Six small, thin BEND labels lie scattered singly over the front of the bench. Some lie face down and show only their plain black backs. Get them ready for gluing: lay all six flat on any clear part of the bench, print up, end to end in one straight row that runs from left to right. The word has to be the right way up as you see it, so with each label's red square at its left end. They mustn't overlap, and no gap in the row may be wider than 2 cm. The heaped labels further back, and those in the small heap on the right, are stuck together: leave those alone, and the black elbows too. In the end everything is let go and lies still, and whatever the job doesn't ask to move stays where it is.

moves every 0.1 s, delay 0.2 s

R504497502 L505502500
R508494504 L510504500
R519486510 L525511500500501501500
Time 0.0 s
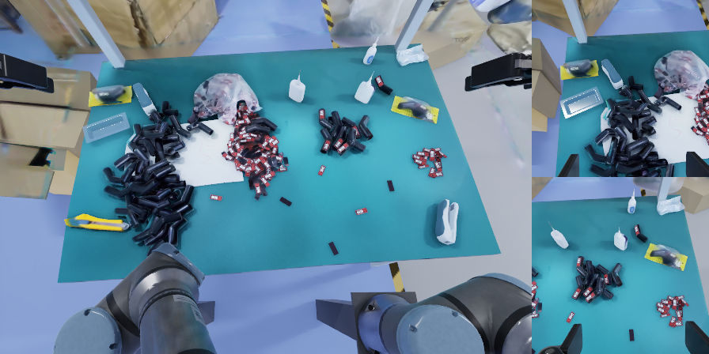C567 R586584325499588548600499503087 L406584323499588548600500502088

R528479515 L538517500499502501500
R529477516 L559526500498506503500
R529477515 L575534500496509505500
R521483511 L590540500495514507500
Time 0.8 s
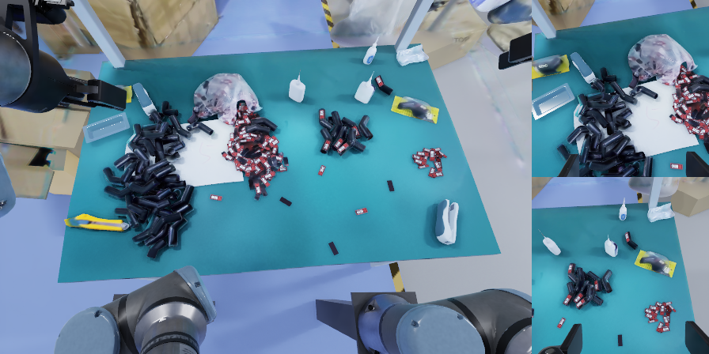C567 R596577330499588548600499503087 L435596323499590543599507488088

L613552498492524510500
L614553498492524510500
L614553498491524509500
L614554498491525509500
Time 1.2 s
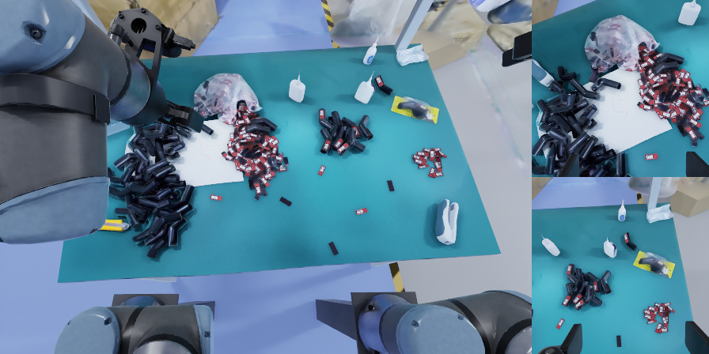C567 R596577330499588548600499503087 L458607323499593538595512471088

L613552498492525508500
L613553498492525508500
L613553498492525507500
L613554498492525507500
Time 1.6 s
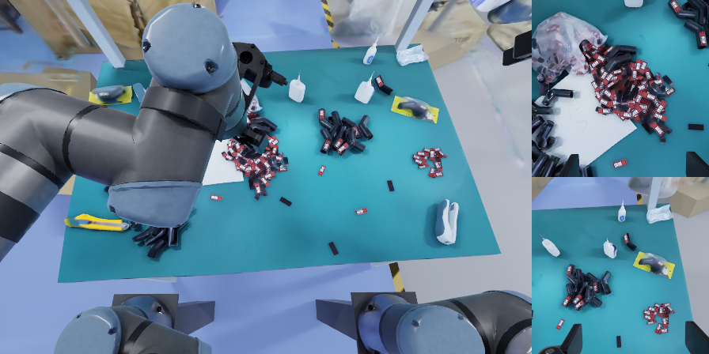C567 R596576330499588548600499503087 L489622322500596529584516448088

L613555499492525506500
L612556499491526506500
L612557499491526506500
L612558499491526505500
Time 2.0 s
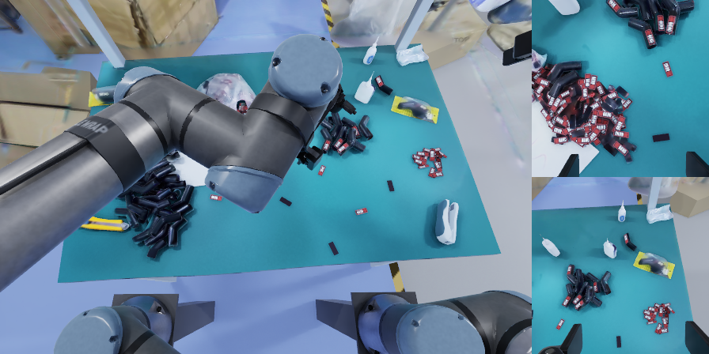C567 R596576330499588548600499503087 L515635322500597523570517431088

L612558499491526504500
L611560499492526504494
L610561498492526503494
L608563498492526503488
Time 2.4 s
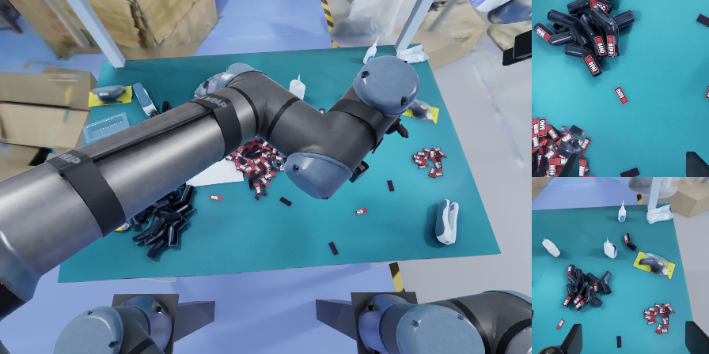C567 R596576330499587548600499503087 L542648322500599515553513416088

L607565498491526502488
L602566498491526502489
L596566498491526502490
L580562498492523501495
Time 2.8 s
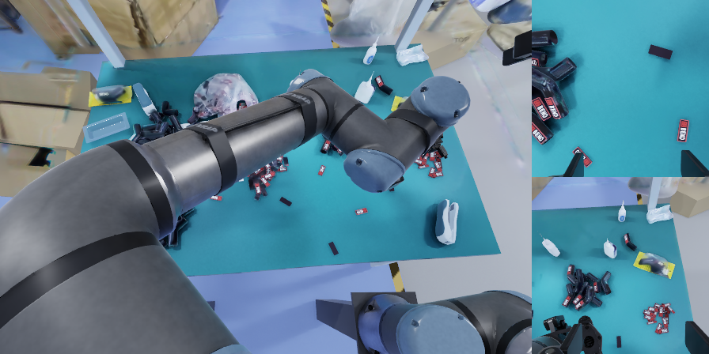C567 R596576330499587548600499503087 L565661322500600509536509407079

L566558499493521501495
L545546499495516500500
L529536499496512500500
L517523499498507500500
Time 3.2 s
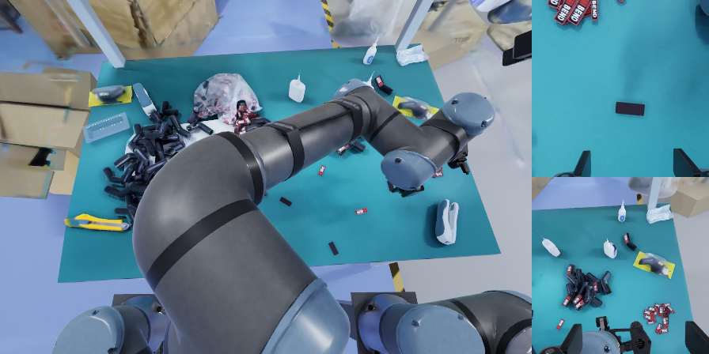C567 R596576330499588548600499503087 L585676322500600502517502401071

L509514500499504500500
L505507500
L503504500
L502502500
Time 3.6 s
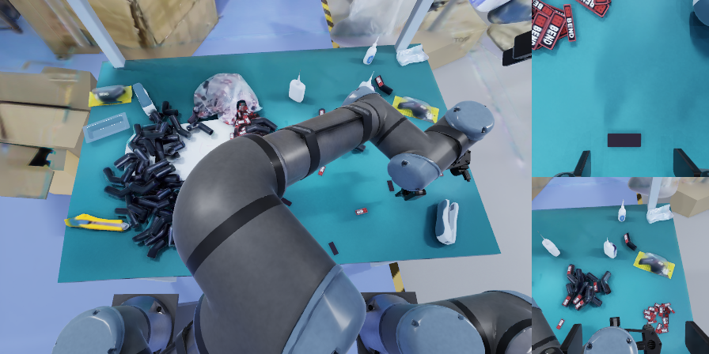C567 R596576330499588548600499503087 L591683321500600500509500400071

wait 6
L500500501
L500501501
L499502502
L499503502
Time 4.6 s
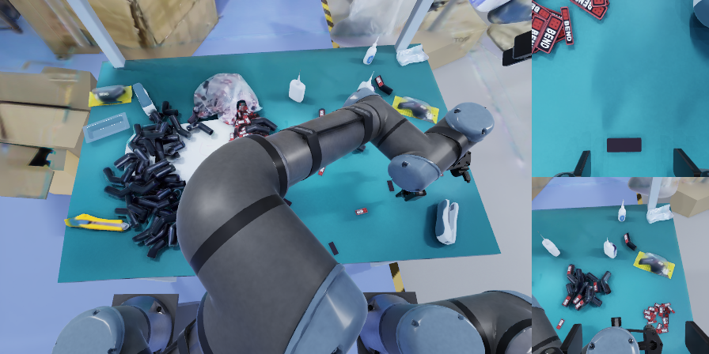C567 R596576330499588548600499503087 L591684321500600500509500400071

L499503502500500500491
L499504503500500500491
L499504502500500500491
L499504502
L499504502
L499504502
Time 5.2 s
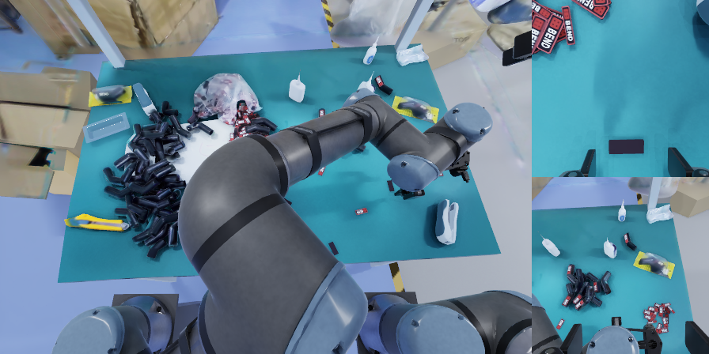C567 R596576330499588548600499503087 L591685322500600500508500400062

L498505502
L498505502
L498505502
L498504502
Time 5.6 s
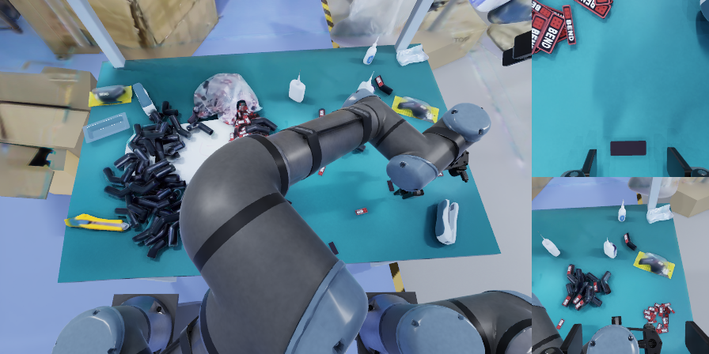C567 R596576330499588548600499503087 L591685323500600500508500400062

L498505501499500500492
L498505501499500500492
L498505501499500500492
L498505501
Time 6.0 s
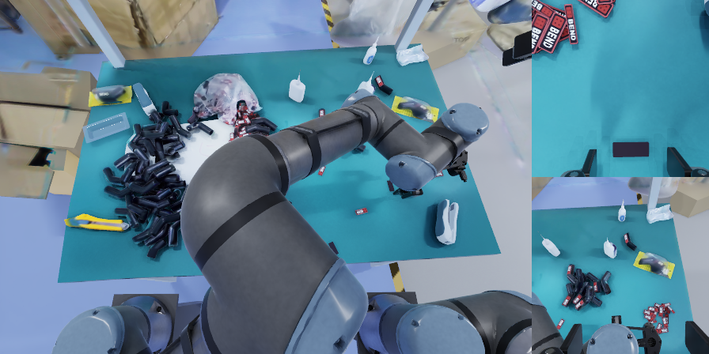C567 R596576330499588548600499503087 L591686323500600500508500400062

L498505501
L499505501
L499506501
L499506501
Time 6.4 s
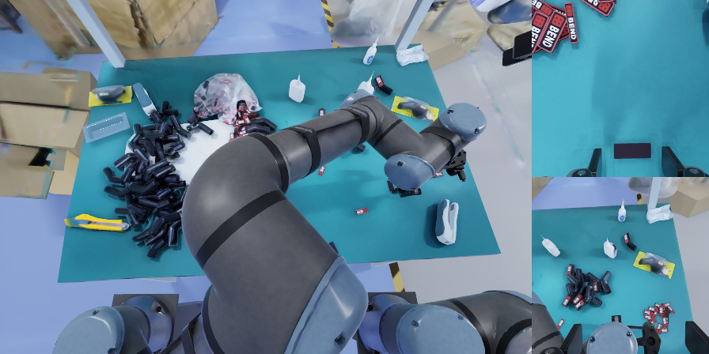C567 R596576330499588548600499503087 L591687323501600500508500400054

L499505501
L499504500
L499504500
L498504500
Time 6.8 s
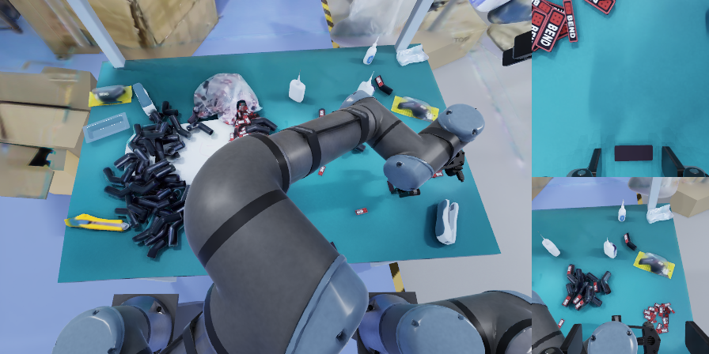C567 R596576330499588548600499503087 L591688323500600500508500400054

L498504500
L498504500
L498504500
L499503500
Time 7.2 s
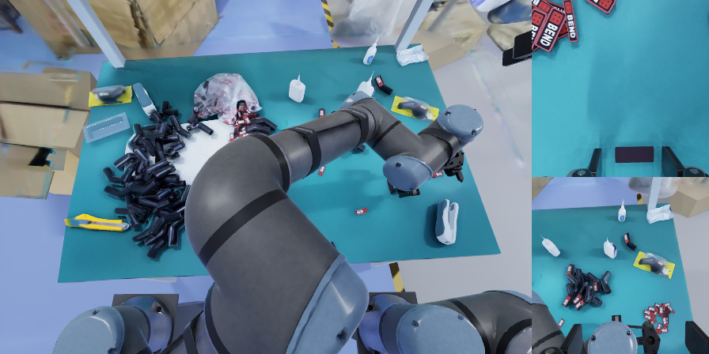C567 R596576330499588548600499503087 L591689324501600500508500400054

L499503499
L499503499
L499502499
L499502499
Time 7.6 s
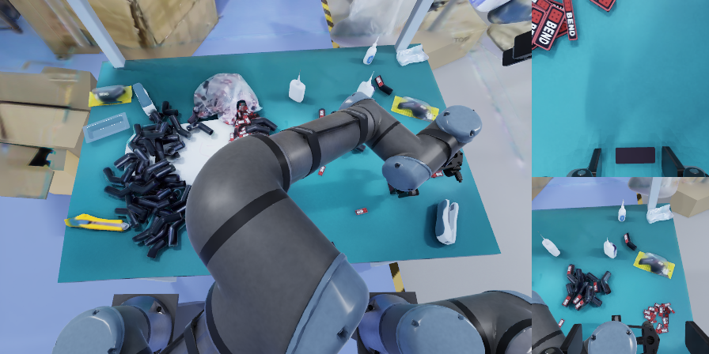C567 R596576330499588548600499503087 L591689324500600500508500400054

hold
L500502500
hold
L500502500
hold
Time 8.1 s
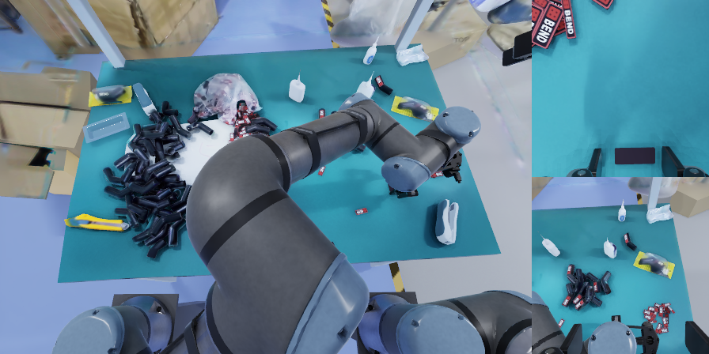C567 R596576330499588548600499503087 L591690323500600500508499400054

hold
L500501500
hold
L500502500
L500502500
L500500500
hold
L500499500
L500498500
L500497499
L500496499
L500495500
L501495500
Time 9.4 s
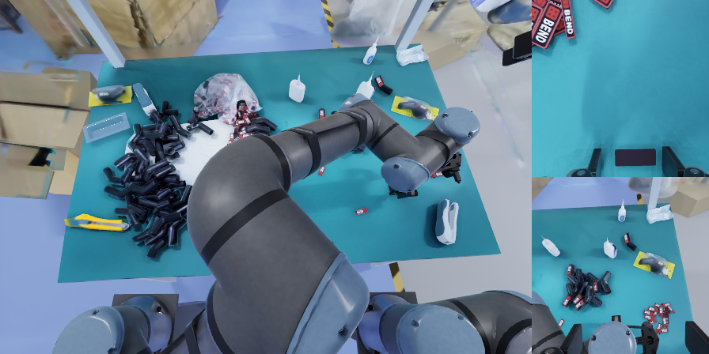C567 R596576330499588548600499503087 L591690323500600499508499400054

L501494501
L502494501
L502494501
L502494501
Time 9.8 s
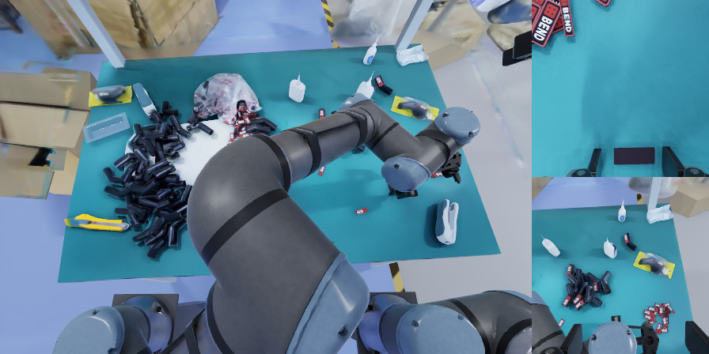C567 R596576330499588548600499503087 L591690323500600499508499400054

L501495501
L501495501
L501495501
L501496501
L501498500
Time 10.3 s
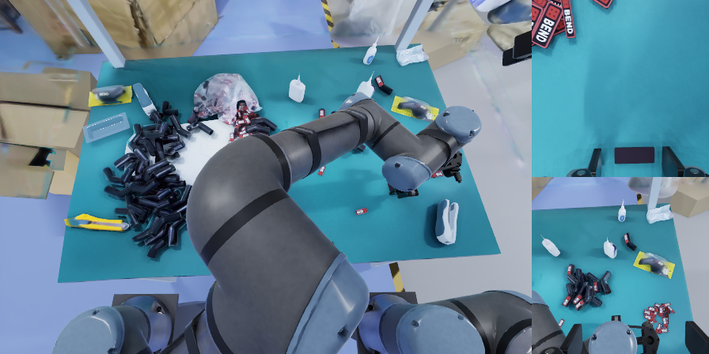C567 R596576330499588548600499503087 L591689323500600499508499400054

hold
hold
hold
hold
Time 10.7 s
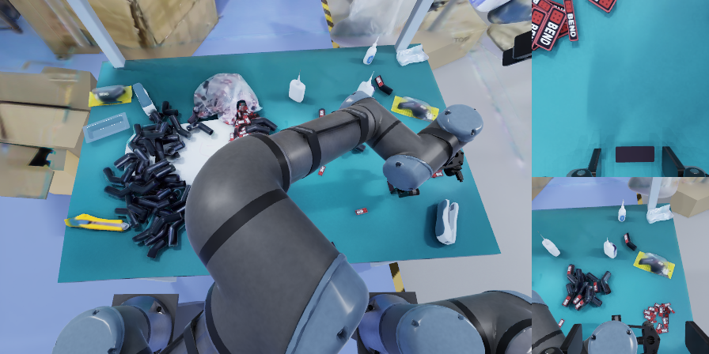C567 R596576330499588548600499503087 L591689323500600500508500400054

L500502500
L500503500
L500505500
L500506500
L499506500500500500493
L499505500500500500493
L499504500500501500489
L498504499500501500489
L498504499500501500491
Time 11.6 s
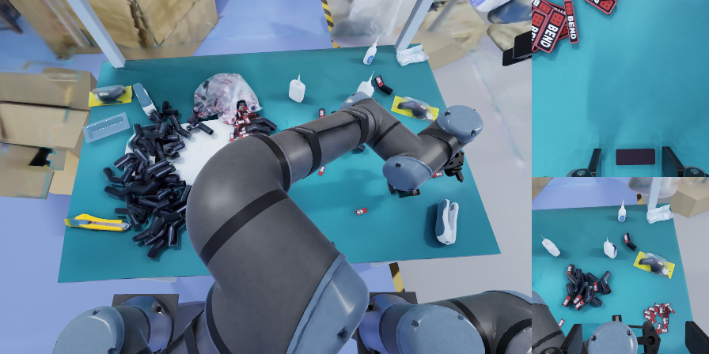C567 R596576330499588548600499503087 L591689324501600500508500400048

L498503499500500501492
L499502500500500501460
L500501500500500500460
L500501500499500500460
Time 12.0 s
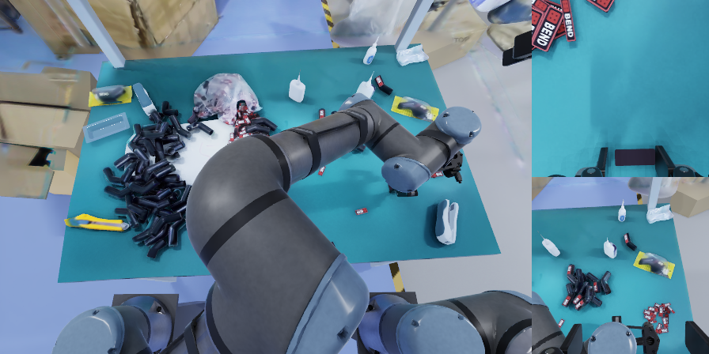C567 R596576330499588548600499503087 L591690324501600500508500400041

L500500500499500500461
L500498499499500500467
L500498499499500500467
L500498499500500500467
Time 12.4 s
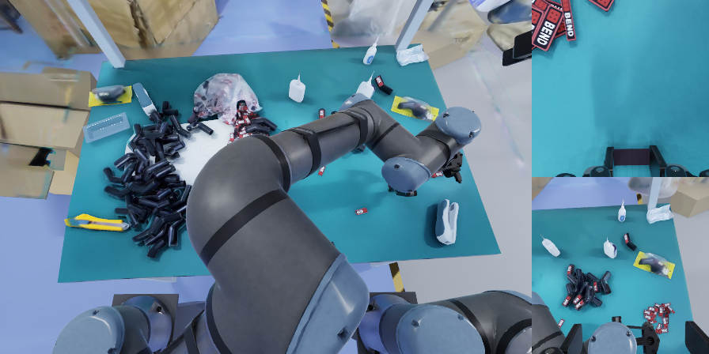C567 R596576330499588548600499503087 L591690323501600500508500400033

L500498499
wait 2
L500495500
L500491500
L497481498500496500490
L494472497500493500490
R498503499 L486460492500486499490
R496507499 L479452488500481499490
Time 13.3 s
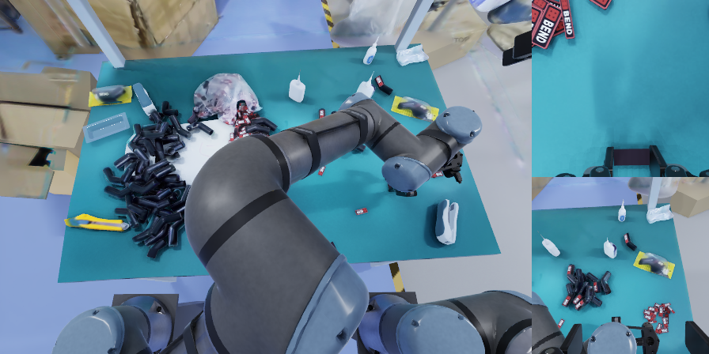C567 R596576330499588548600499503087 L590688323500600500509500400033

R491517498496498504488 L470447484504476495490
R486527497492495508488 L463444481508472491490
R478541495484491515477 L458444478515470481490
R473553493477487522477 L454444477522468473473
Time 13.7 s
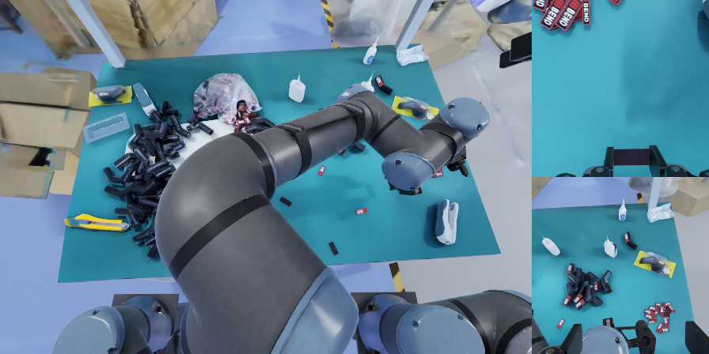C567 R595578330498588548600500503087 L586679321501600501522500402030

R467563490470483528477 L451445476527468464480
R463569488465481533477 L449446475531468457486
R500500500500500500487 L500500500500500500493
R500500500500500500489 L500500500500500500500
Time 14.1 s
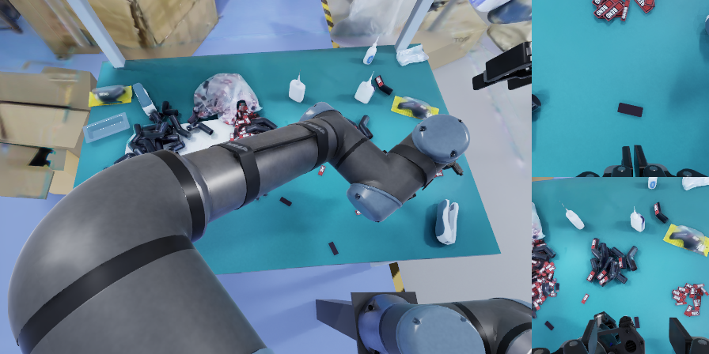C567 R588593328476594526597521513064 L574665315522595523551509414002

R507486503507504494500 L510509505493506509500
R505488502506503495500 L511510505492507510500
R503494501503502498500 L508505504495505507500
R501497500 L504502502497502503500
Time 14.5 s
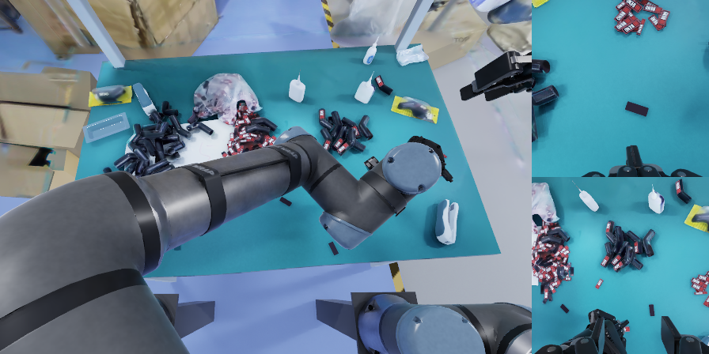C567 R587594328475594524596522514053 L573664314525593527554510416000

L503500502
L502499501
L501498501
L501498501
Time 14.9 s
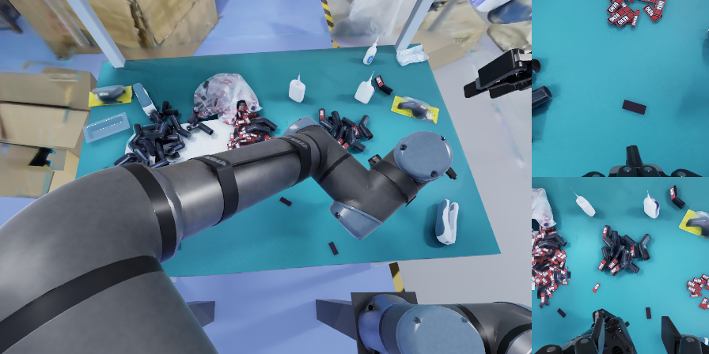C567 R588592328476594526597521513053 L574665315521595523551509414000

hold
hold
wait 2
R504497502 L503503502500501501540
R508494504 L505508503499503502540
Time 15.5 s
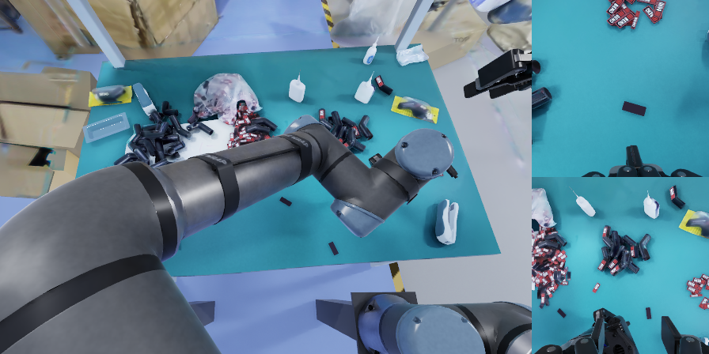C567 R588592328476594526597521513053 L574665315521595523551509414000

R519486510 L513519508496508507540
R528479515 L521531513492513512540
R530477516 L527543516488518517540
R529478515 L531553519484523521533
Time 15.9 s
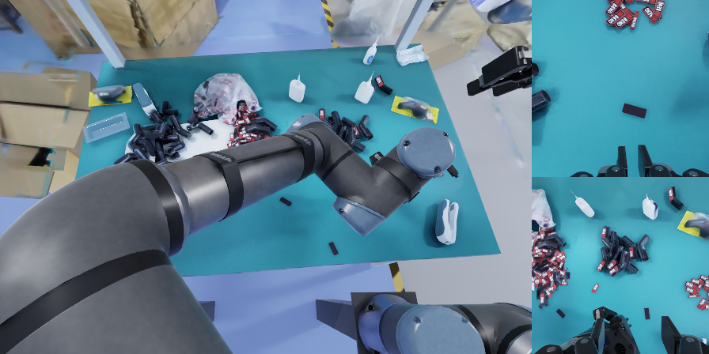C567 R590591329476594526597521513053 L576666316520596521549509413022

R521484511 L526554516484522519529
R514489507 L520553512485520517529
R508494504 L512544507489514511519
R504496502 L507535503493509507510
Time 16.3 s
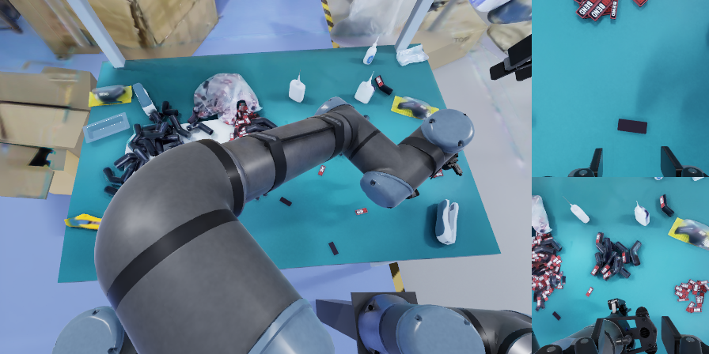C567 R597586333476594526597521513053 L583679321506600507530504405061

R503498501 L503527501496505504500
R502499500 L501521500498503502500
L500515500
L500510500
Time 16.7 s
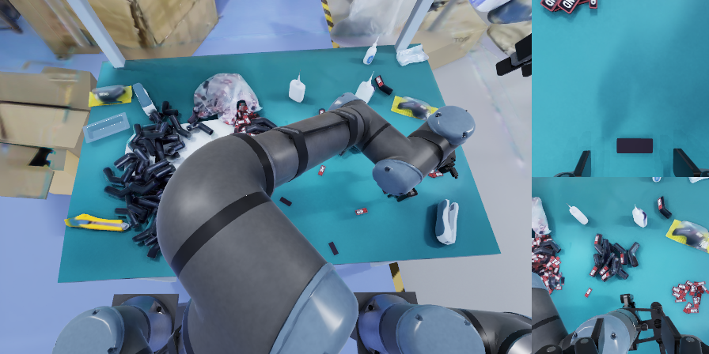C567 R598585333476594526597521513053 L585687322501600501523501403071

L500506500
L500504500
L500503500
L500503500
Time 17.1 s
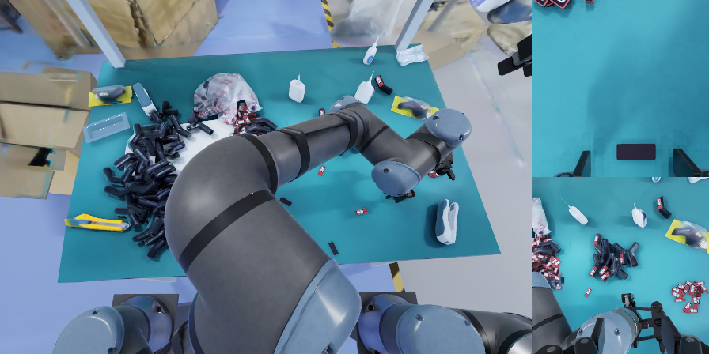C567 R598585333476594526597521513053 L585689322501600500522500403071

L500502500
hold
hold
hold
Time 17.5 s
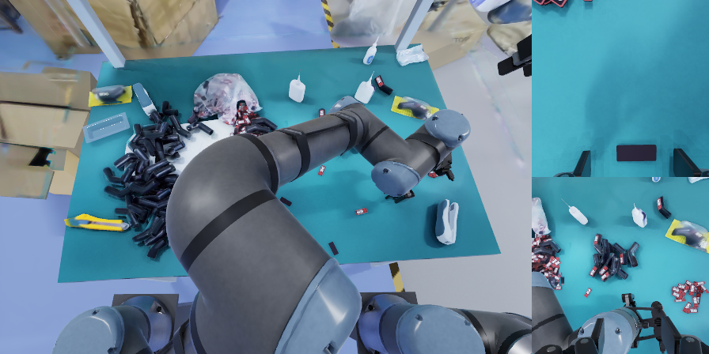C567 R598585333476594526597521513053 L585689322500600500522500402071

hold
L500500499
L501500499
L502500498500500500480
L503500498500500500480
L503500498500500500476
L502500498500500500476
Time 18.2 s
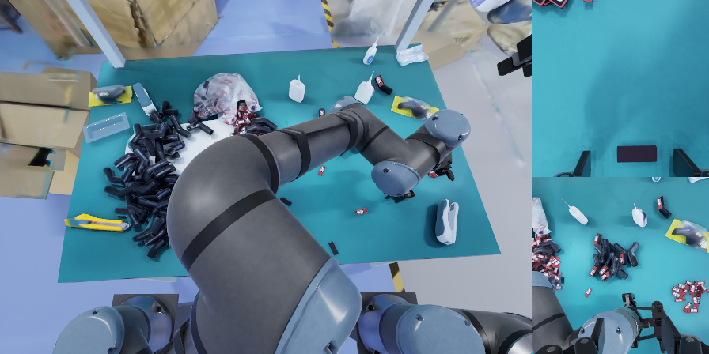C567 R598585333476594526597521513053 L585689322500600500522500402071

L501500499500500500486
L501500499500500500492
L500500499500500500491
L500500499500500500492
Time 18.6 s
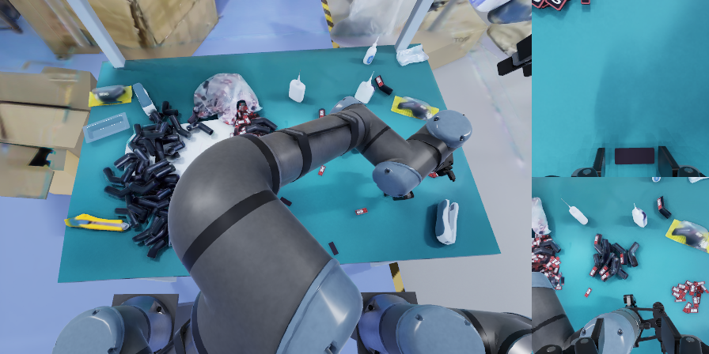C567 R598585333476594526597521513053 L586689321500600500522500402047

L500500500500500500460
L500500500500500500460
L500500500500500500461
L500500500500500500461
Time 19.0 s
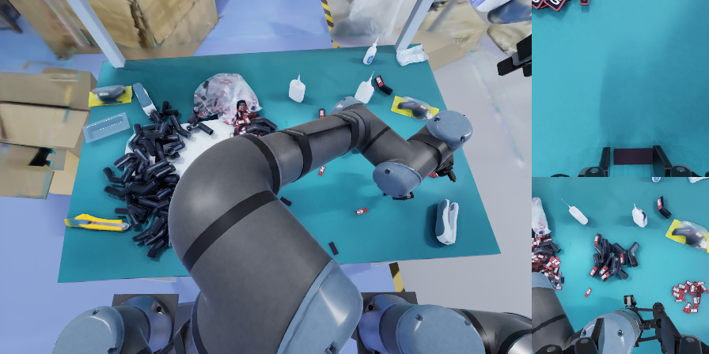C567 R598585333476594526597521513053 L586689321500600500522500402039

L500500500500500500467
L500500500500500500467
L500500500500500500518
L500500500500500500518
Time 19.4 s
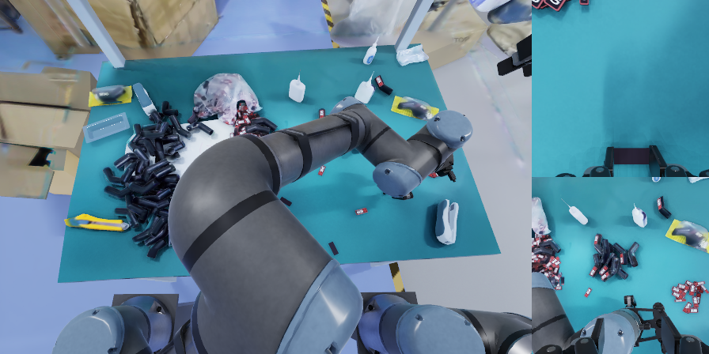C567 R598585333476594526597521513053 L586689321500600500522500402033

L500501500500500500514
L500502500500500500514
L500502500500500500505
L500502500500500500492
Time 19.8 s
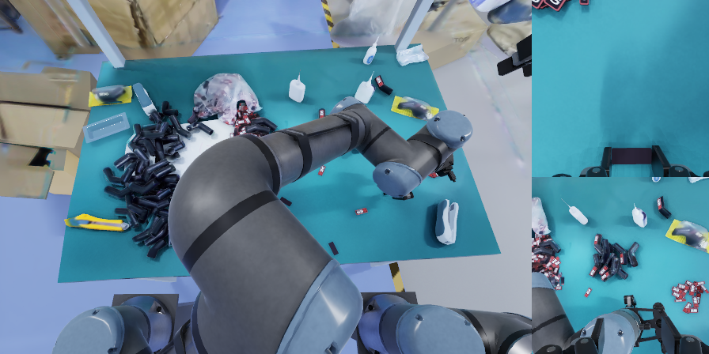C567 R598585333476594526597521513053 L586689321500600500522500402051

L500501500500500500491
L500501500500500500492
L499501500500500500460
L499501500500500500460
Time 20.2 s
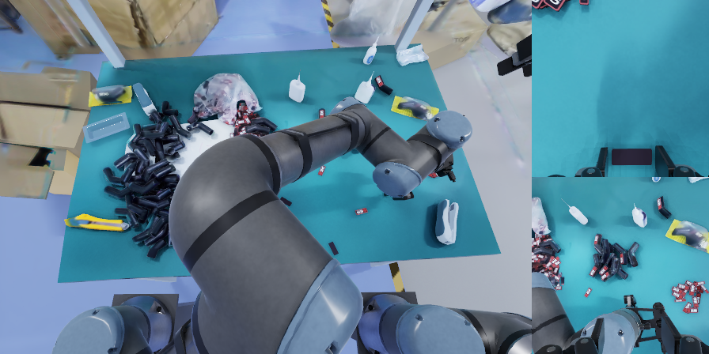C567 R598585333476594526597521513053 L586690321500600500522500402043

L499500500500500500461
L499500500500500500461
L499500500500500501467
L499500500500500501467
